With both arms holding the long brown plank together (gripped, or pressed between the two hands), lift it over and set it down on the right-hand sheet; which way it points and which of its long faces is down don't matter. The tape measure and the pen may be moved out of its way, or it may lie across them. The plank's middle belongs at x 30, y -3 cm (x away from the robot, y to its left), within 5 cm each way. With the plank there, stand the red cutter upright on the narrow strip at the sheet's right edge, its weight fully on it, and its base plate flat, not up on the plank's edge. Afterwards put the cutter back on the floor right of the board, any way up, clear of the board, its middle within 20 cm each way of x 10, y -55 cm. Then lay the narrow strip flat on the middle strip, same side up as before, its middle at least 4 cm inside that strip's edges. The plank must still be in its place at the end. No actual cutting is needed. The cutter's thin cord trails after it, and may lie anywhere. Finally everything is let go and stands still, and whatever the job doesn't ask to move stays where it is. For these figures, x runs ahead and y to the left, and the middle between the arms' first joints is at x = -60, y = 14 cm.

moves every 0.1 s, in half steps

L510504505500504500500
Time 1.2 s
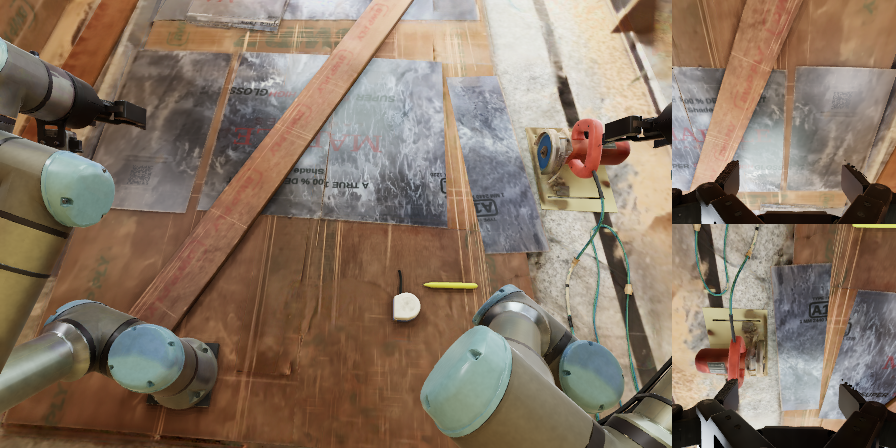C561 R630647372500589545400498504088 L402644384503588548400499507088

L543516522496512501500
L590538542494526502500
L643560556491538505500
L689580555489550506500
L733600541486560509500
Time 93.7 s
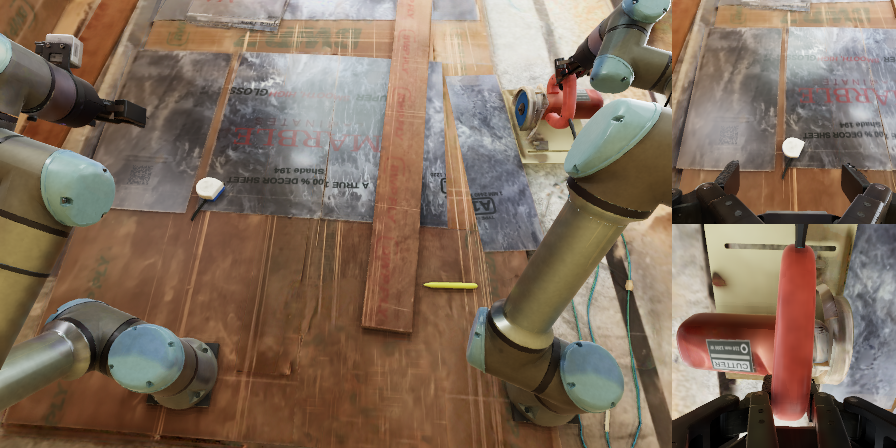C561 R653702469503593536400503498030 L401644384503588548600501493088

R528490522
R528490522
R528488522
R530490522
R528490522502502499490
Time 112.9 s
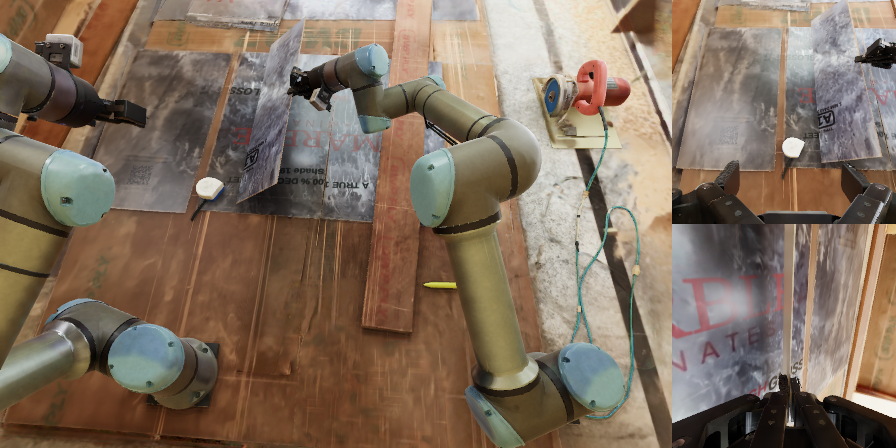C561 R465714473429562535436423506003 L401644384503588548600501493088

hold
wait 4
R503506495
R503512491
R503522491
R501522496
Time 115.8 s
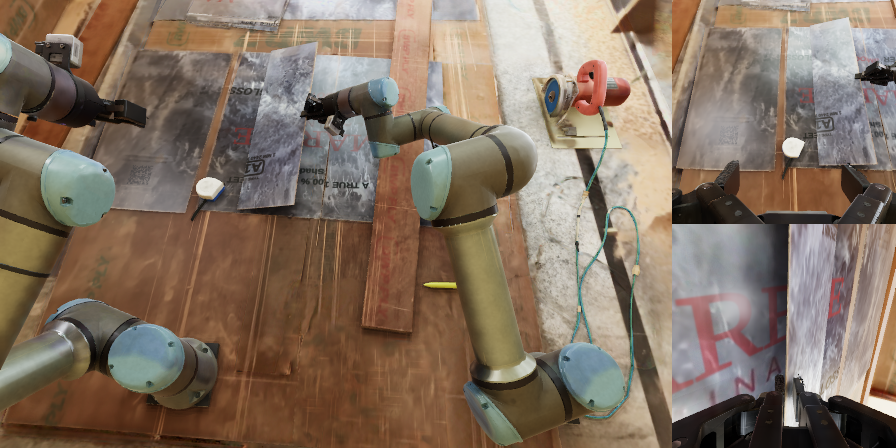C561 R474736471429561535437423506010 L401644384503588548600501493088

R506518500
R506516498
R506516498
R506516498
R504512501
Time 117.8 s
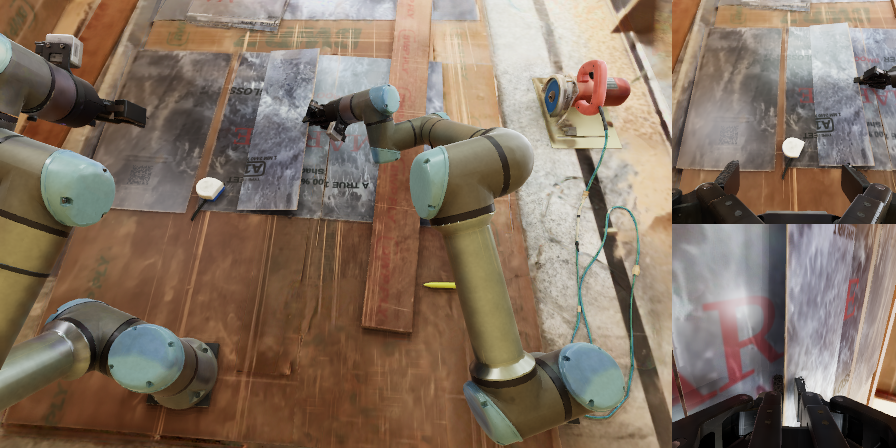C561 R475742471429561534436423506012 L401644384503588548600501493088

hold
R504500499499502498514
R504498501500502500512
R512496498500500500512
R516490499501498502508
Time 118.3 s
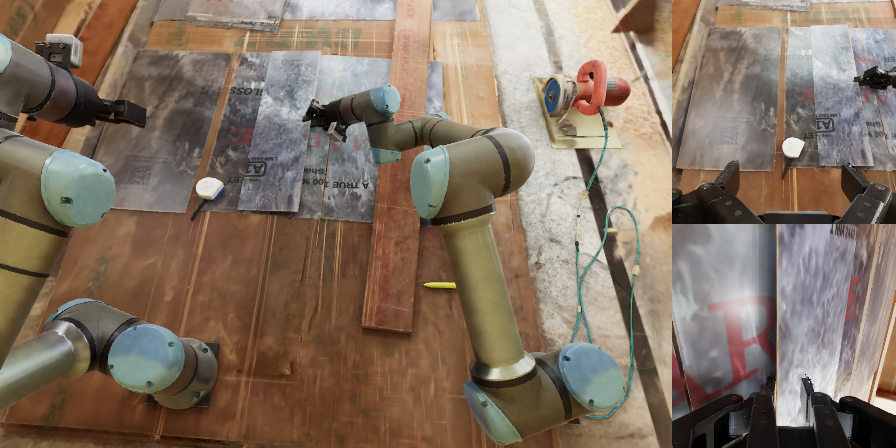C561 R476742471429562535436423507024 L401644384503588548600501493088

R525496498
R522496497
R520496498
R522490497
R525484498
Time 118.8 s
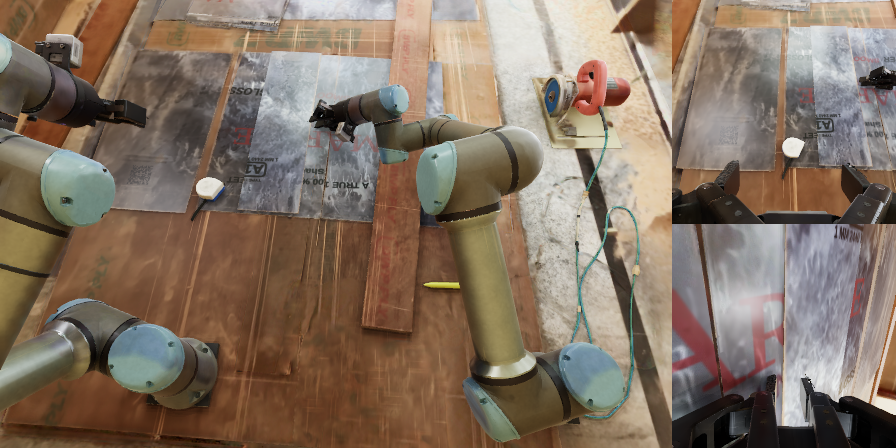C561 R482742470429562534436423507024 L401644384503588548600501493088

R518472498
R508462499
R500458500
R500458500
R497470499
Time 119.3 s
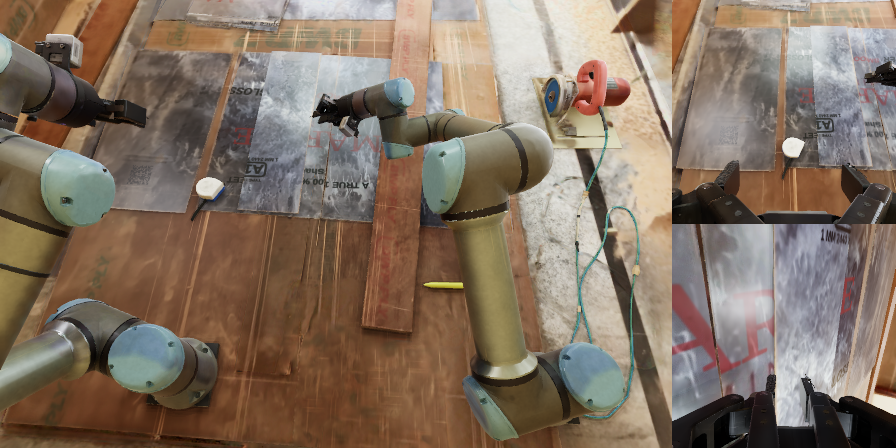C561 R484736470429562534436423507024 L401644384503588548600501493088

R497480499
R497490499
R497490499
R497490499
R497490499
R498494501
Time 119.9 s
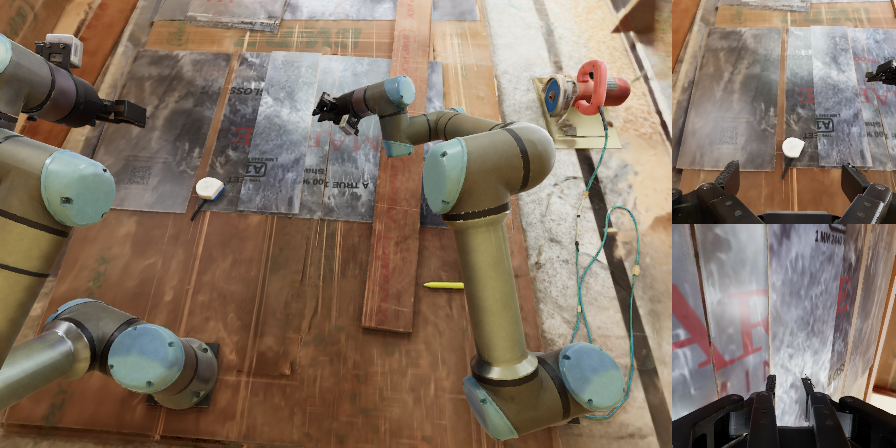C561 R484735470429562534436423507024 L401644384503588548600501493088

hold
R498486501502500499540
R500474500502500499540
R500466500500500500540
R500468500500500500540
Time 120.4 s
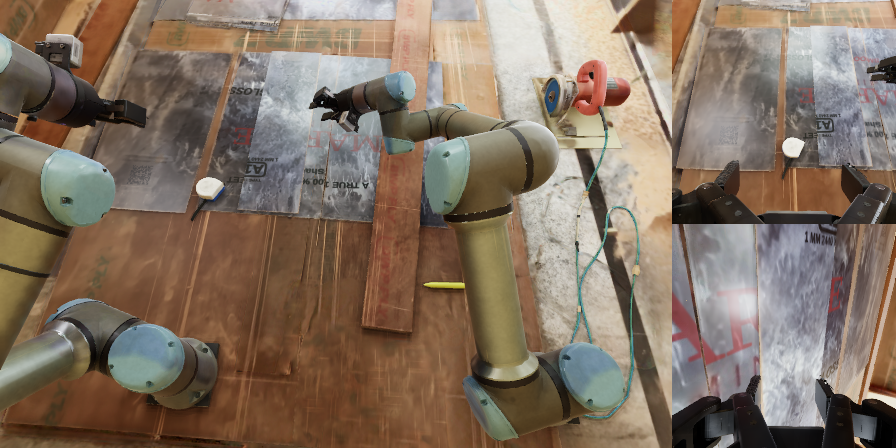C561 R484730470429562534436423506058 L401644384503588548600501493088

R500468500500500500536
R501466502500502500524
R500468500499502498511
R500468500
R500466500
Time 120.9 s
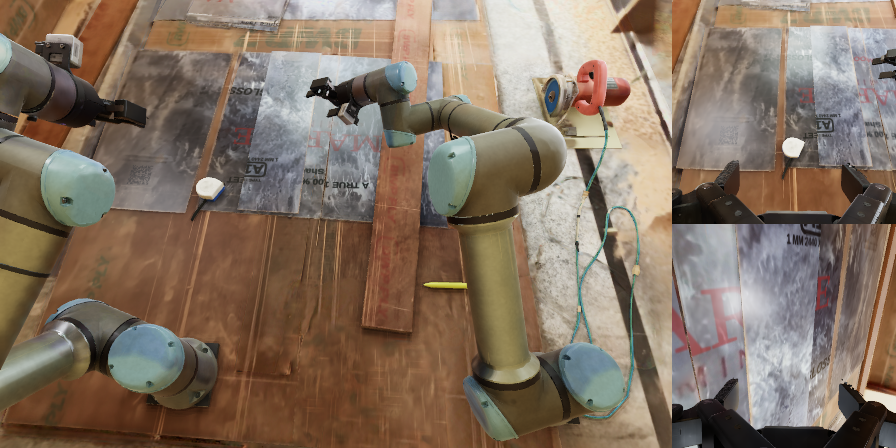C561 R484723470430562535436424507087 L401644384503588548600501493088

R501466502
R501466502
R501466502
R500466500
R501464502
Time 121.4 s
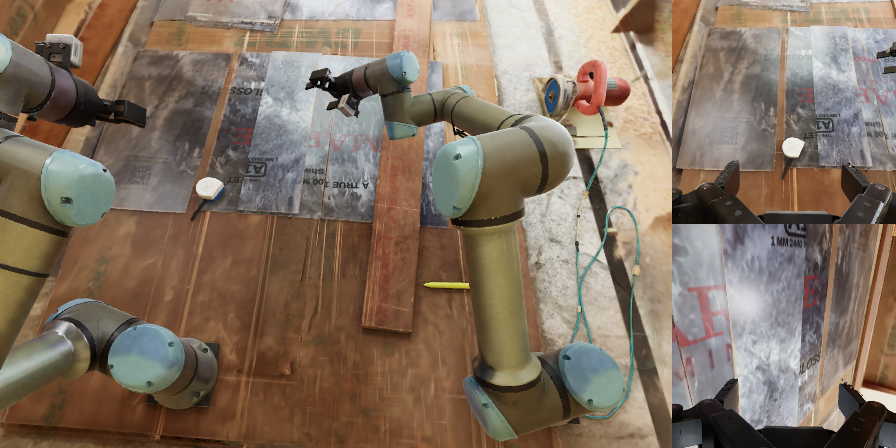C561 R484716470430562535436424507087 L401644384503588548600501493088

R501478502
R501490502
hold
hold
hold
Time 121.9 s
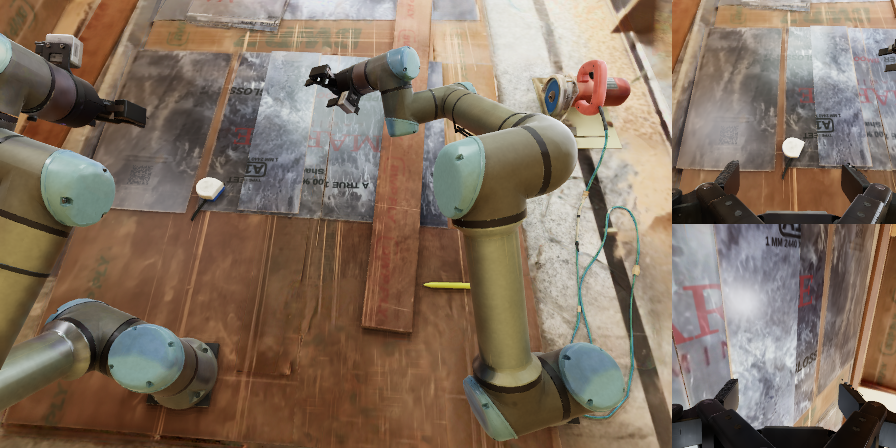C561 R484713470430562535436424507087 L401644384503588548600501493088

hold
hold
hold
hold
hold
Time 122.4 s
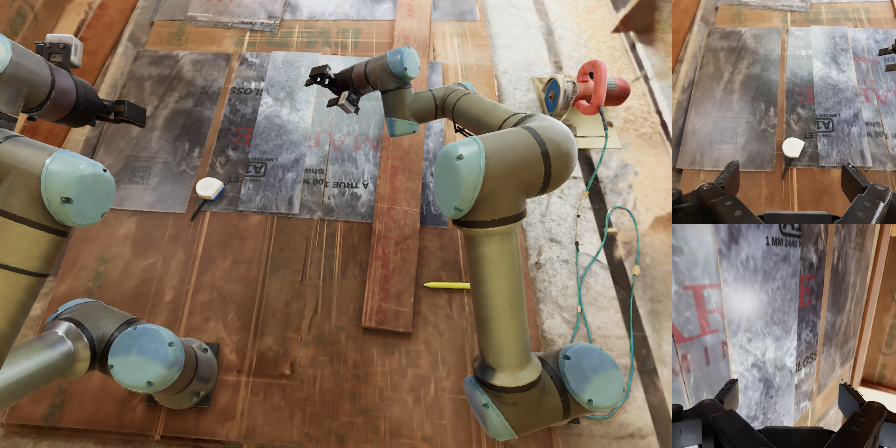C561 R484713470430562535436424507087 L401644384503588548600501493088

hold
hold
hold
hold
hold
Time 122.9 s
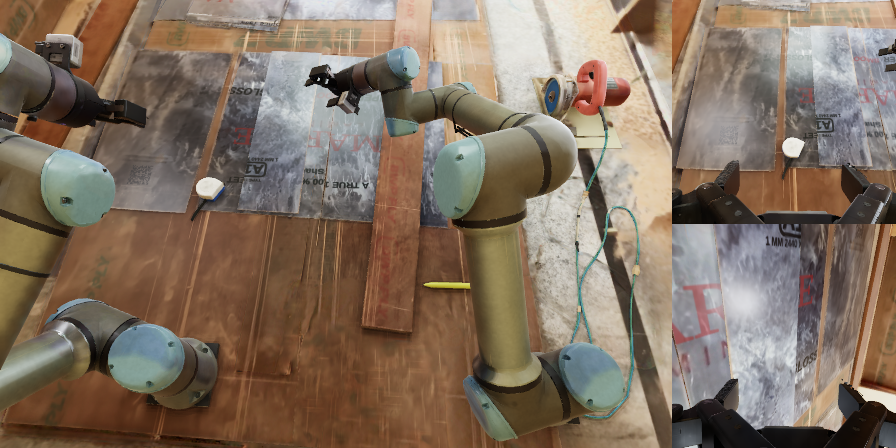C561 R484713470430562535436424507087 L401644384503588548600501493088

done
